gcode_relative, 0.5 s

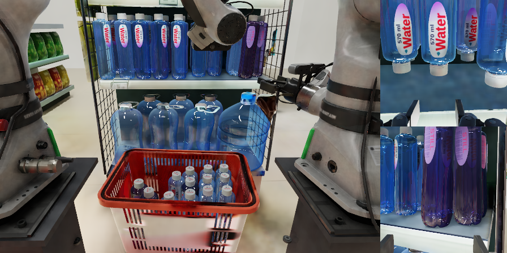R 442 -311 559, 91 39 11, 39 -92 0, 89. L 492 -74 780, 98 10 14, -10 99 -1, 45. Camera -424 -1 735, 92 -3 -39, -3 -100 1

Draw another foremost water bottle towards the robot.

T1 G91 G1 X0.0 Y0.0 Z0.0 A0.0 B0.0 C0.0 S89.1
T2 G91 G1 X0.3 Y0.4 Z-0.1 A-0.2 B0.3 C0.0 S44.7
